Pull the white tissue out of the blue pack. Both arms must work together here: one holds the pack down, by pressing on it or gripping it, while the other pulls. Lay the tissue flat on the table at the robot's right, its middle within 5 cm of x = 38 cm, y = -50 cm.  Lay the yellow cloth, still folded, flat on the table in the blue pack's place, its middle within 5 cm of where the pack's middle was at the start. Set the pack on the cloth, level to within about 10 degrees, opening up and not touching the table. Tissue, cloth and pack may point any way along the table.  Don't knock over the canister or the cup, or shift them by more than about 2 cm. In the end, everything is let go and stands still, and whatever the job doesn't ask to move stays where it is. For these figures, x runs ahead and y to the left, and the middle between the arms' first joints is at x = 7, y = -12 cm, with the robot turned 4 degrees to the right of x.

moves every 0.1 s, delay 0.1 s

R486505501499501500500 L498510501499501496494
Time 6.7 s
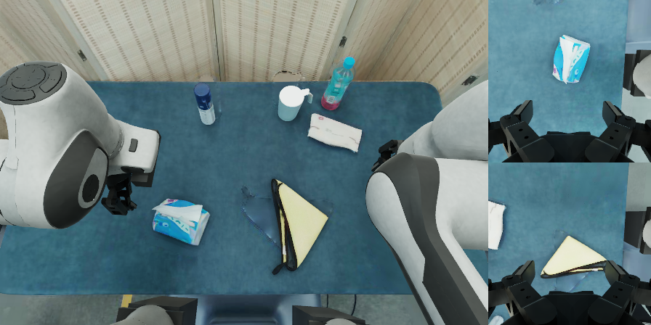C568 R566644289499600501495500400085e560560171 L443647293499600497494497400085e435560178

R472510502498502500500 L495520501498503491494
R458514503496504501500 L493529502498504487500
R450518504495505501492 L493537501497505484494
R448521505495505501492 L494540500497505484494
R449521506495505501494 L496540500497506484500
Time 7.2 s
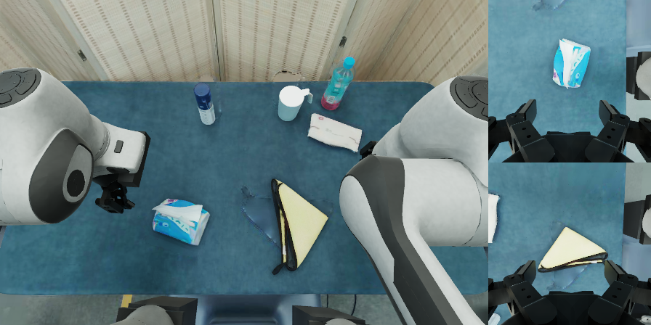C568 R554648289499600497493497400077e560559173 L440655293512599495490496401073e433559182

R450520507495506502500 L497540501497506484494
R450519508495506502500 L498539501497506484494
R450518508495506502500 L498539502497506484500
R449518508495506501492 L497539502497506484494
R449519508495506501492 L497539502497506484494
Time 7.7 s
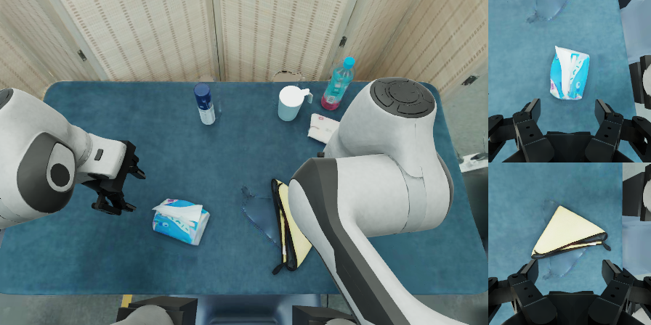C568 R537654290498600492488492401074e559556182 L437667294530595491483496402065e429555192

R448519508495506501494 L496539503497506485500
R448519508495506502500 L495538504497506485494
R448519508494506502500 L494537506497506485494
R448519507494506502500 L493537507497506485500
R447519507494506502492 L492537508496506486493
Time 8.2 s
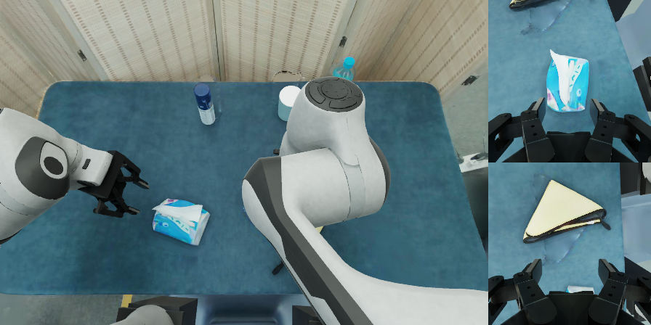C568 R519660291497599488483487402069e557553193 L435679293548587486477498403055e427553209

R447520508494506502492 L492538507496506486493
R446520508494506502495 L492537506495507486500
R446520508494506502500 L492537506495507485495
R446520507494506502500 L491537506495507485495
R446520507494506502500 L490538506495507485500
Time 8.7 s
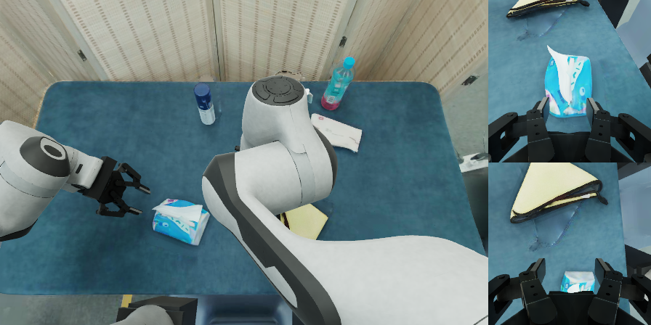C568 R502665292495598483478482404061e554553206 L433691294562576481471500404043e429555232

R446520507494506502492 L492529505496505489500
R445521507494506502492 L493520504497504493500
R445521507494507501494 L496510503498502496500
R446522507494507501500 L499502503500501496500
R446522507494506501500 L501498502500500496500
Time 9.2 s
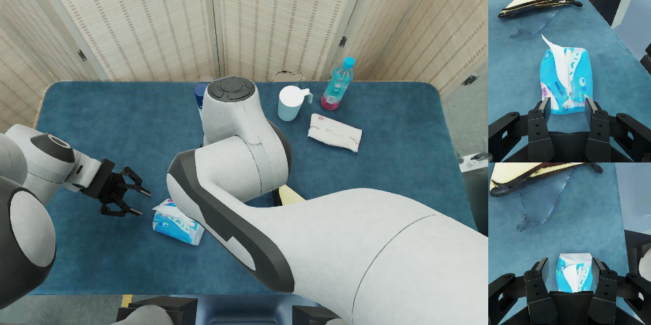C568 R484671293492597478473476407052e550555220 L430699295565571475466499406043e432560248

R448522508494505501500 L502498501500500497500
R451527507495504500494 L501499500500500497500
R454531507497504500494 L501499500500500497500
R457533506497503499500 L501499500500500497500
R468527505498503499500 L501499500500500497500
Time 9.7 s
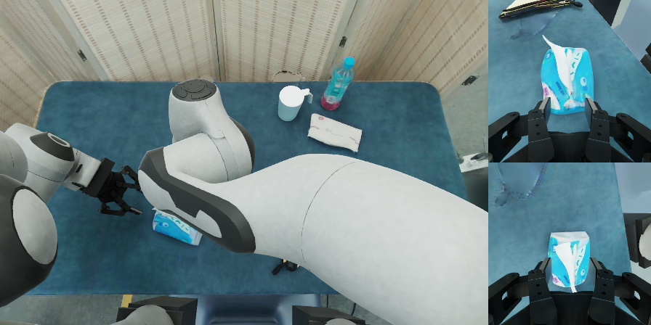C568 R468679294490596473470471409046e545559234 L430699296566571476466499406043e432560249

R474525504 L501499500500499497500
R479523504 L501499500500499497500
R482521504
R484520503
R486518502
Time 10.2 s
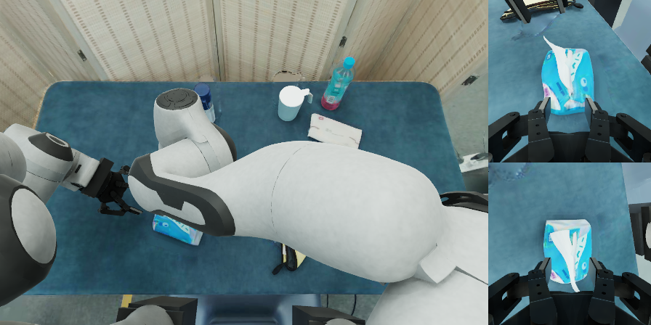C568 R460686294489595472469470410046e541563242 L430698296567570476467500406043e431560249

R488516502
R490514502
R490513503
R491512503
R491512503
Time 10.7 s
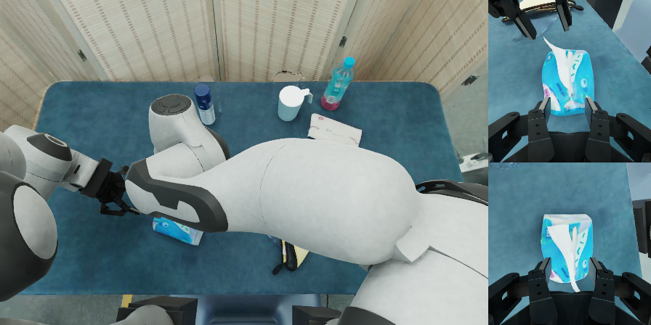C568 R457690294489595472469470410046e539566245 L430698296568570476467500406043e431561249

R493511503
R495509503
R497507503
R498506503
R498505503
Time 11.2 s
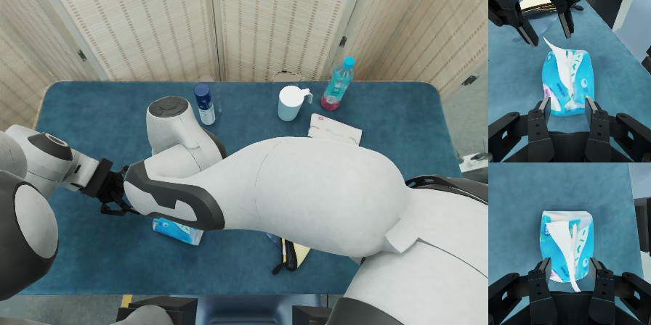C568 R456691294489595471469470410046e538567246 L431699296568569476467500406043e431561250

R498505503
R498505503
R498505502
R498504502
R499502501
hold
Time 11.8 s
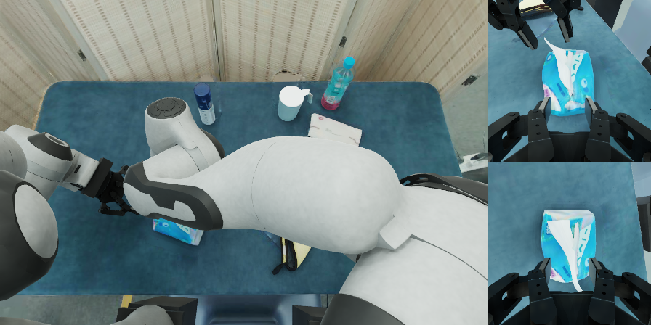C568 R455693294490596472467470410046e538568247 L431699296568569476467500406043e431561250

hold
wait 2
R500510496 L511508495
R499521492500498500500 L522516491
R498529489 L530524486
R499533486 L532530483
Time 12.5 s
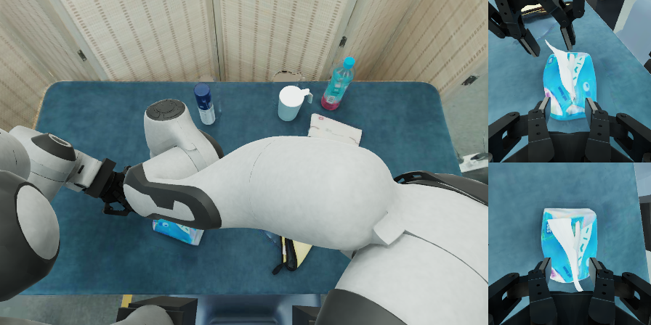C568 R455696294490596472468471410046e537569248 L435700295569568476467500405043e432561251

R500530488 L524531484
R501524490 L515528488
R501519493 L508526492
R501517494 L504524494
R502511495 L502519496
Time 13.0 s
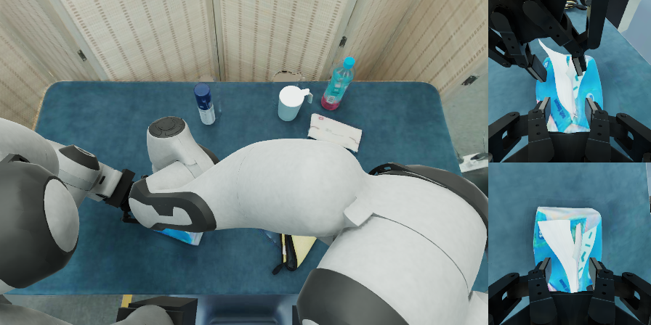C568 R453705291490595472469470410046e534572252 L442708292570568476468500405043e434563254

R503507496 L500513496
R503503497501500500460 L499510497
R504501498501500500460 L499509497501501503500
R504500498501500500460 L499509497501501503500
R504500497500500500467 L499508497501501503500
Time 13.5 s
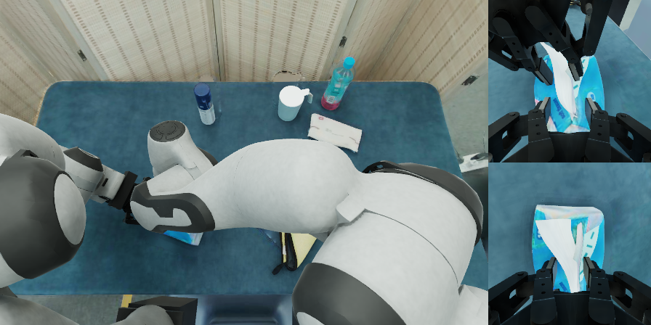C568 R453707291490596472469470410023e533573253 L443710292570568477468500405043e435564256

R504500495500500500477 L499508497501501503500
R504500496500500500482 L499508497500501503500
R504500496500500500483 L499508497500501503500
R505500496500500500484 L499508497500501503500
R505500496500500500484 L499508497500501503500
R505500496 L499508497500501503500
R505500497 L499508497
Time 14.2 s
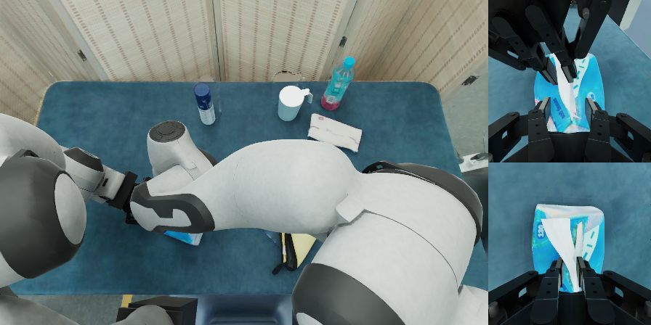C568 R453707290490596472469470410016e533573253 L443710292569568476468500405043e435564256

R505500497 L499507497
R504499497 L499506497
R504492498 L499506497
R504486498 L499506497
R506474497 L499506497
R508466496 L498506497
R509464495 L498506497
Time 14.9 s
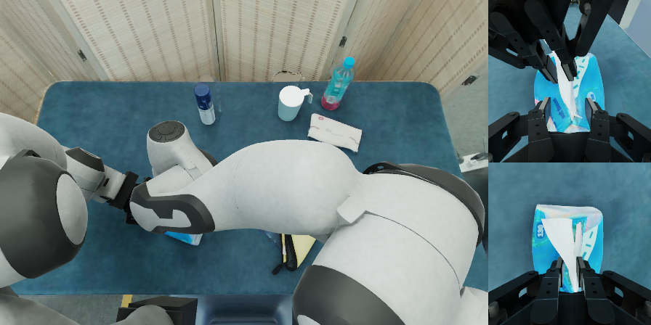C568 R453705290490596473470471409016e534572251 L443710292569568476467500405043e435564256

R511463495 L498506497
R512467494 L498506497
R513471494 L498506497
R513475494 L498506497
R512478493 L498506497
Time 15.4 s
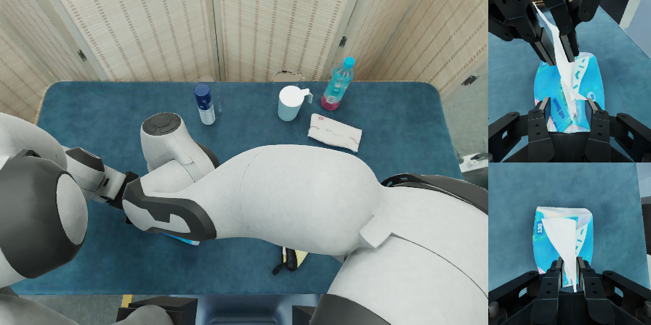C568 R454696291491596474469473409016e536568247 L443710292569568476467500405043e435564256

R511481491 L498506497
R509482490 L498506497
R509482489 L498506497
R508484489 L498506497
R508486490 L498506497
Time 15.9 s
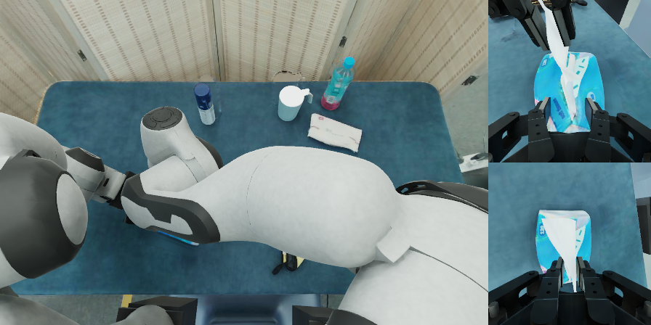C568 R455692291491596474468473409016e537566244 L443710292569568476467500405043e435564256

R508489490 L498506497
R508491490497499500490 L498506497
R507492491497499500490 L498506497
R507492491497499501490 L498506497
R506492492 L498506497
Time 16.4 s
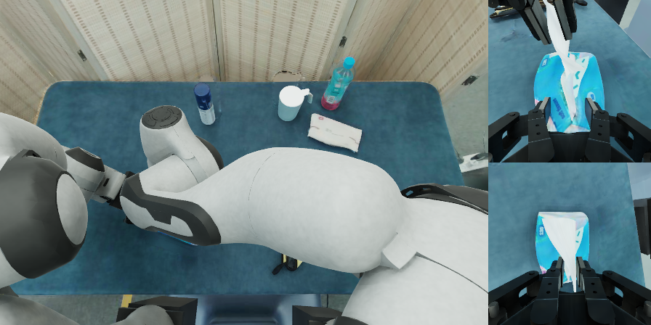C568 R455692291491596474468473409016e538565243 L443710292569568476467500405043e435564256

R506492492 L498506497
R506492491 L498506497
R506492491 L498506497
R506492491 L498506497
R506492491 L498506497
R506492491 L498506497
R506493493 L498506497
R505495495 L498506497
R503497497 L498506497
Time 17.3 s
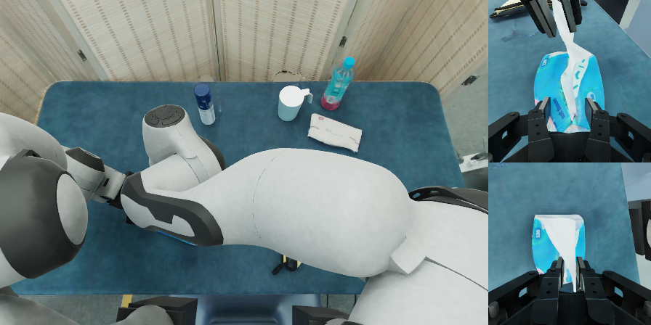C568 R457690289490596472468471410015e539565243 L443710292569568476467500405043e435564256

R501499498 L498506497
L498506497
L498506497
L498506497
L498506497
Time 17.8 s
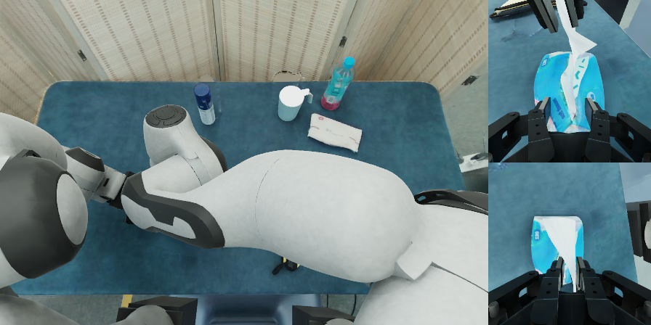C568 R457690289490596472469470410015e539564242 L443710292569568476467500405043e435564256

L498506497
R514501500499503501490 L498505497
R529502500498506502490 L498503497
R543503500497508503490 L498502497
R539502501498507503490 L498502497
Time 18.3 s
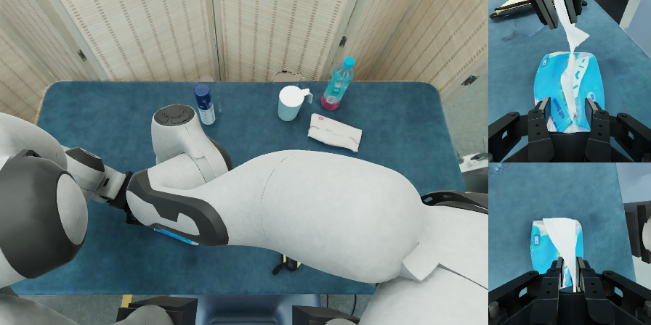C568 R462690288488594469466466412015e541563241 L443710292569568476467500405043e435564256

R541502501499507503490 L488502498500499502500
R541502500499508503490 L478502498
R544502499499508504490 L468502499500498502500
R536502500500507503490 L467502499
R539502501501507503490 L460502500500498502500
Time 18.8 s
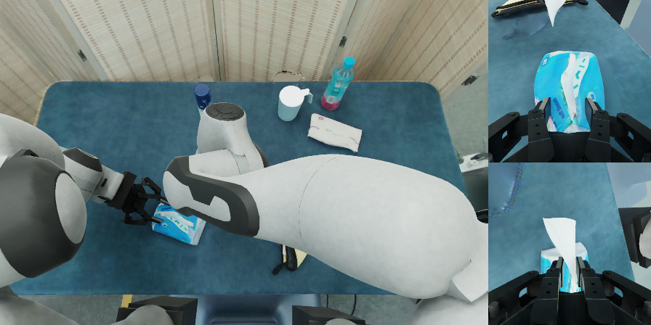C568 R478691288480591465460460418015e547559236 L440710292569569478470500405043e434564256

R540502501500508503490 L456503500500499502500
R545503501500509503490 L453503500500499501500
R537502502500507502490 L459504499
R539502502500508503490 L459505498499500501500
R540502501499508503490 L458505498499500501500
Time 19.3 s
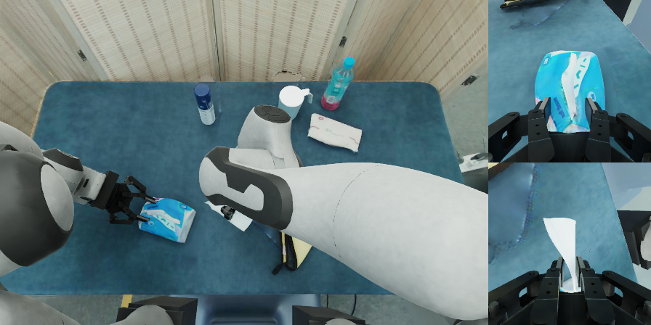C568 R492692288473590464454456423015e551557232 L430709293570569482474501404043e431565257

R545502500498509503490 L455505499
R538501500499507502490 L460505498499500501500
R539500500498507503490 L458505498
R539499499497507503490 L457505498499500501500
R544499499497508504490 L453505498499500501500
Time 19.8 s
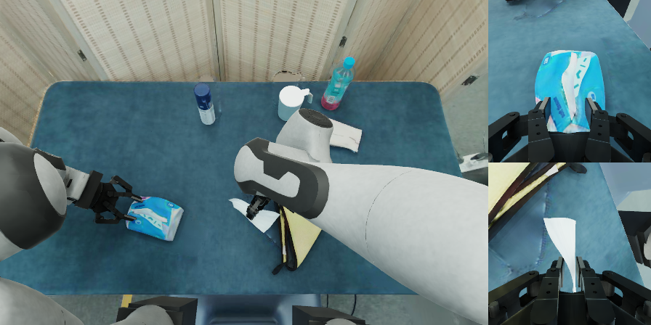C568 R507693288466587464448451430015e554556229 L420709294570569484477501403043e427567259

R536499500498506503490 L459505497
R538500500497507503490 L457505497499500501500
R539500499497507503490 L456506497
R543501499496508504490 L453505497499500501500
R535500500497507503490 L459505497
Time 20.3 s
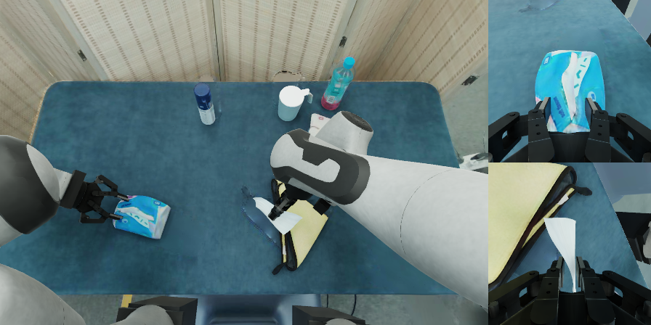C568 R522694287459584464444446437015e558555228 L410709294571569486480501402043e424569262

R537501500497508503490 L458505496499500501500
R539501500497508503490 L456506496
R544501500497508504490 L453505496498500501500
R536501500497506503490 L458505496
R539502501497507503490 L457505496498500502500
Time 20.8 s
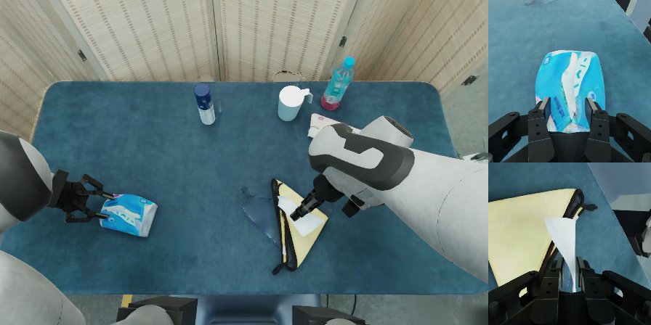C568 R537694287451580466441441445015e562555228 L400709295572569489483501401043e419572264

R541504500496507503490 L456506496
R546505500495507503490 L453506496499500501500
R540506500495505502490 L459505495
R542508501495505502490 L467506494
R544508503495505502490 L476506493498502502500
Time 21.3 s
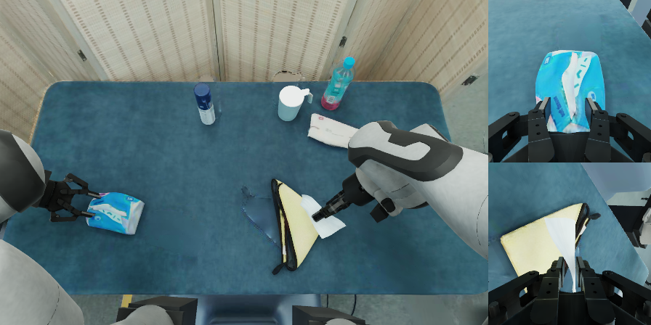C568 R550694286444577469439436453015e567556229 L390709296572569491486502401043e416575266

R549509504494506503490 L482505493498503502500
R542509504494504502490 L485504493498503502500
R545509504494505502490 L485503493498503501500
R547510504494505502490 L486503493498503501500
R552510504493506503490 L486503493498502501500
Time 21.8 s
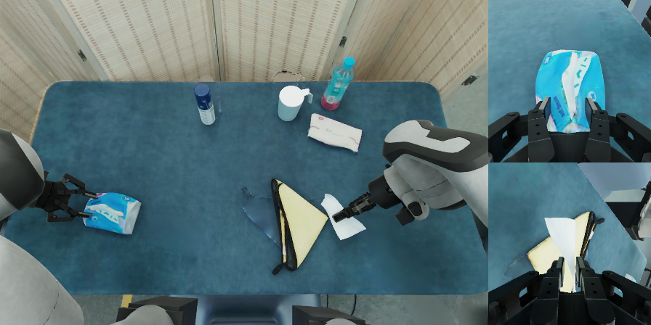C568 R564695286438573472437432462015e572557232 L389710296572569490486501401043e415576266

R544510503494504502490 L486503493499502501500
R547512503494505503490 L486497493499502502500
R548513502493505503490 L486491493499502502500
R553514502493506503490 L486485493499502502500
R554522501493504502490 L486477493
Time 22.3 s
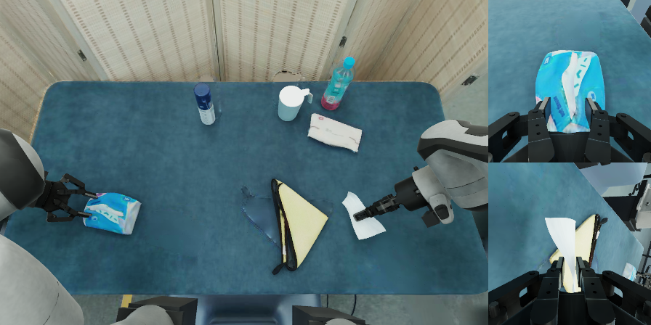C568 R579695287431568476438427471015e579561237 L389710296572569490485501401043e415576266

R553531501494503502490 L488469493
R540530501494501501490 L491470494
R532538500495499500490 L482476498499499505500
R526544500495497499490 L472483500499497509500
R520542501496496499490 L462490502500496513500
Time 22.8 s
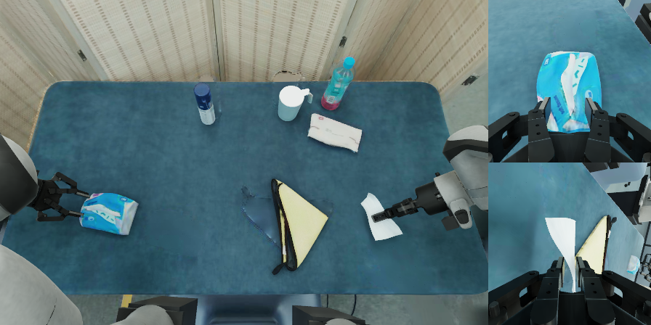C568 R591703287428566478439425477015e587567245 L384706296568572491484502401043e415574264

R517541501497497498490 L456494503500496516500
R515531501497497498490 L468493501499497512500
R513523502498498497490 L481490499499498507500
R512516502498498497528 L492489497498499503500
R512512503499499497528 L496488497498499502500
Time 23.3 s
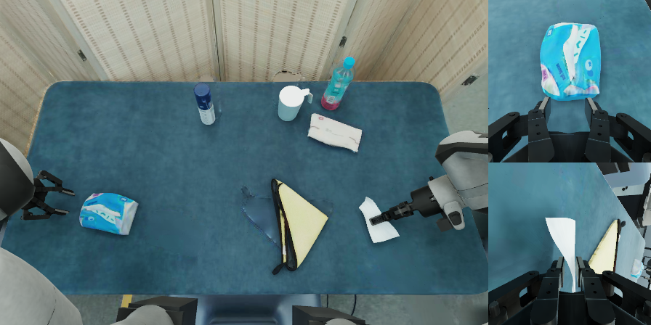C568 R592710287427564475440423477015e590572250 L374707297559581494487502401043e415573263

R511511502499499497527 L496488496
R511511501498499497518 L496488496
R510511501498499497508 L496488496
R510511501498499497500 L497488495
R510511501498499497500 L497488495
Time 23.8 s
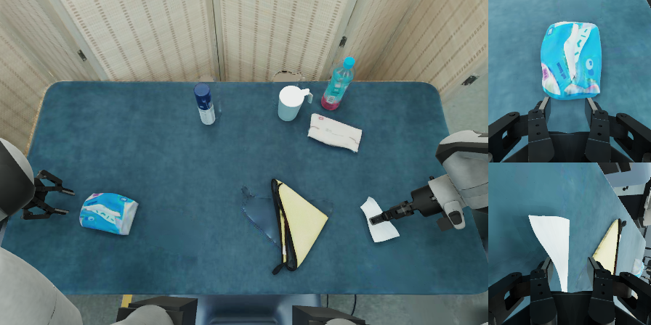C568 R592710287428564476440424477042e591572251 L374707298559581494487502401043e415573263

R510511501498499497500 L497488495
R510511501498499497500 L497488495
R509511500498499497500 L497488495
R507509499498499498500 L498489496
R504506499 L500491497
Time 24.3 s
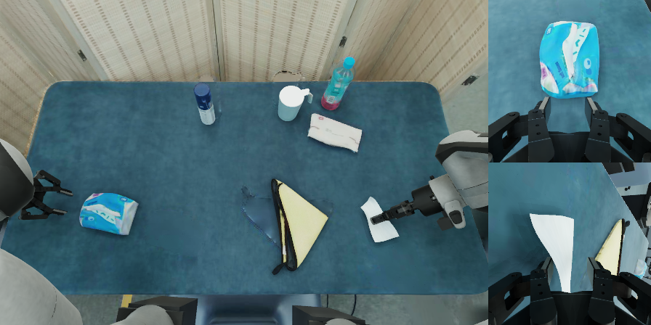C568 R594712287428565475439424477042e591573252 L372705297557582493488500401043e415572262

R514501503 L502495498
R524498507 L504498498
R533494510 L504500498
R535492511 L503501498
R526493507 L503501498
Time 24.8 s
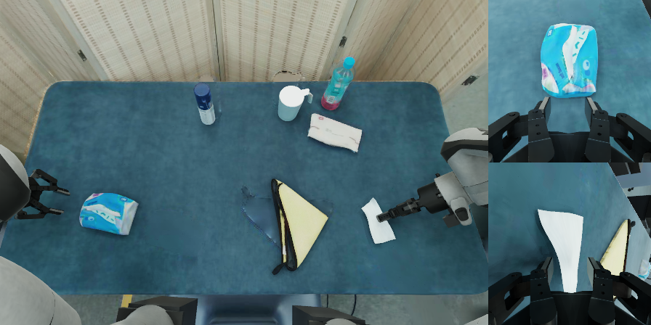C568 R602712290430567476437426476042e593575253 L372704297557582493488500401043e415571261

R517488506499499496500 L502501498
R508484504501499492500 L502501499
R503480504501499490500 L502501499
R499477503501499489500
R496477501501500489500
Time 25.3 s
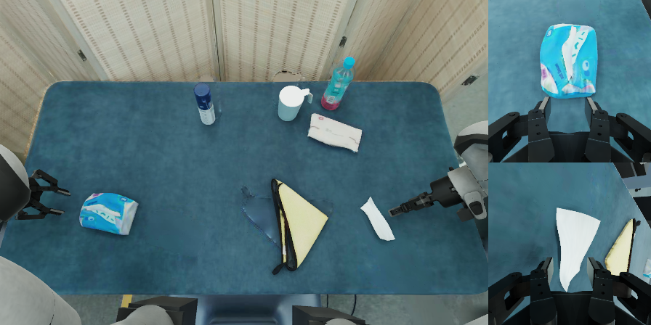C568 R608709294434572477433430473042e593574252 L372704297557582493488500401043e415571261

R494479498501501490500
R493481495501501490500
R494483494501501491500
R494484494501501491500
R494484494500501491500
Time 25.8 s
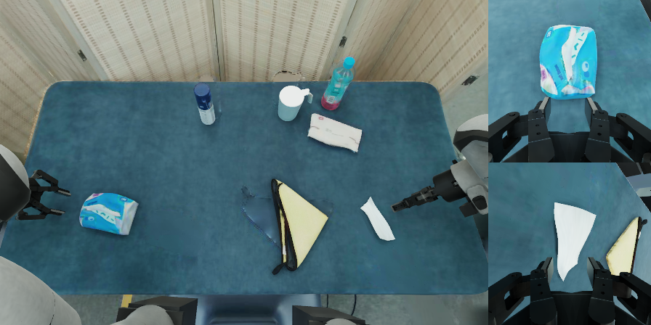C568 R608704296441578479428437471042e588569247 L373704296558581493488500401043e415571261

R494487494500501493500
R494490493499501495500
R494492493499501496500
R495495493499502497500
R496495493498502497500
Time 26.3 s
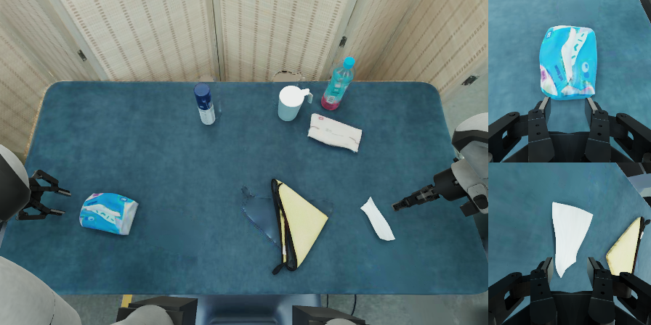C568 R607702295444580480426440470042e586566245 L373704296558581493488500401043e415571261

R496495494498502497500
R496495495499501497500
R495495495499501497500
R495495495499501497500
R495494495
R495494495
R495494495
R495494495
R481493495501496495495
R466492495504491492495
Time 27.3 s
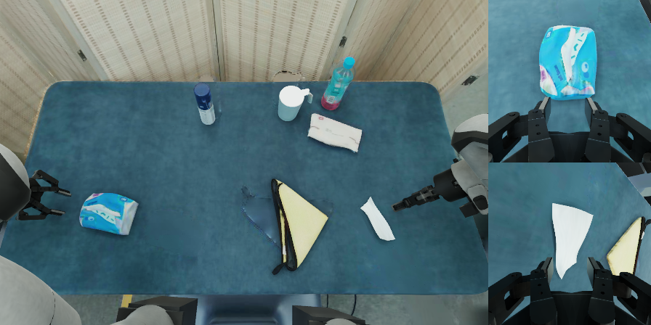C568 R607702295445581480425442470041e584565243 L373704296558581493488500401043e415571261

R464492496505490492500
R457492497507488492494
R455492496508486491494
R463493495507488492500
R460493494508487492495
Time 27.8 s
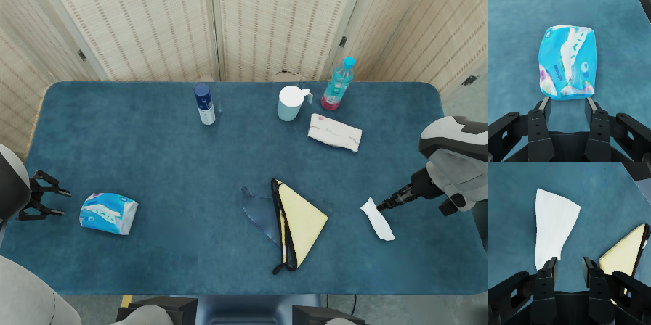C568 R592701295457588479425452454031e576560237 L373704296558581493488500401043e415571261

R459493495508486491495
R466494495507489493500
R462493495508487492495
R460493496508487491495
R466494496507489492500
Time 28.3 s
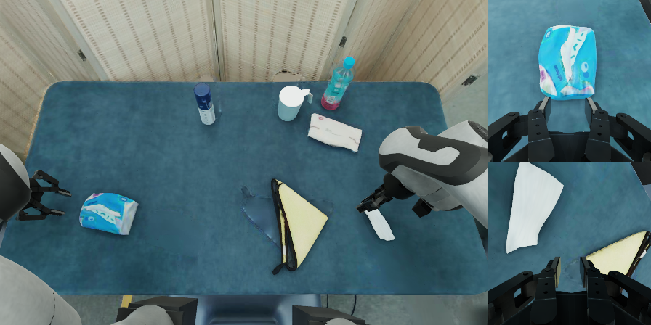C568 R578699295468593481431464438021e569556229 L373704296558581493488500401043e415571261

R462493496507488492494
R460493496508487491494
R467494497507489492500
R463493497508488492495
R460493497508486491495
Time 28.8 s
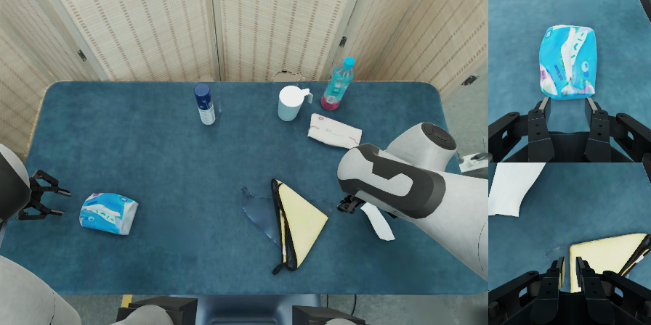C568 R564698294480597486439476424014e563554222 L373704296558581493488500401043e415571261

R467494497507489492500
R464494497507488492494
R466494497507489493494
R468495498507489493500
R478496498505493495500
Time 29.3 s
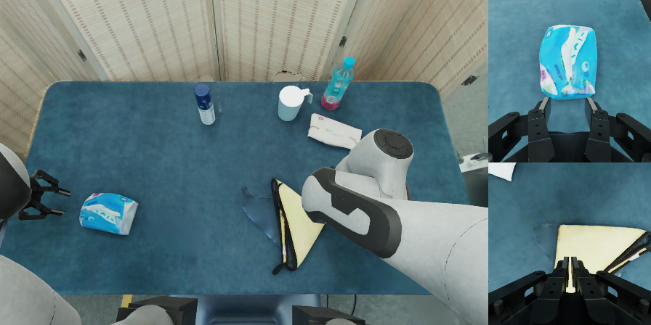C568 R550697294491599492452489413005e559553216 L373704296558581493488500401043e415571261

R481496498505494495495
R485496499504495496495
R486497499504495496500
R486497499503495496500
R487497499503496496500
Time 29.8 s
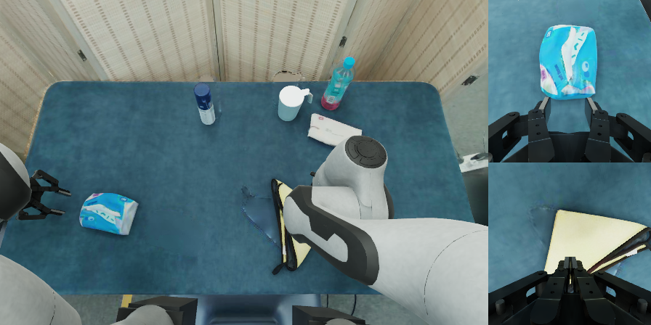C568 R544696294496600497459495409001e557553214 L373704296558581493488500401043e415571261

R488498499503497497500
R489498499503497497499
R490498499502498497499
R491498499502498498499
R494498499
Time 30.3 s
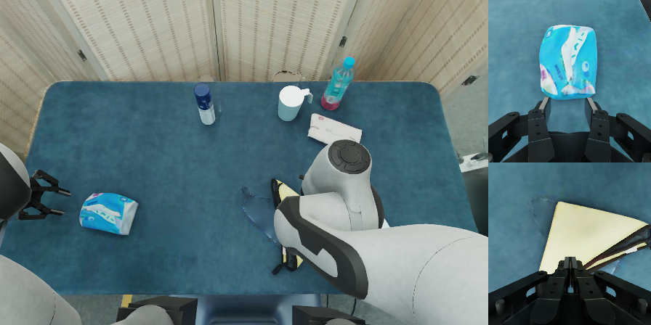C568 R540696294499600499463499407001e556553213 L373704296558581493488500401043e415571261

R496498499
R498498499
hold
hold
hold
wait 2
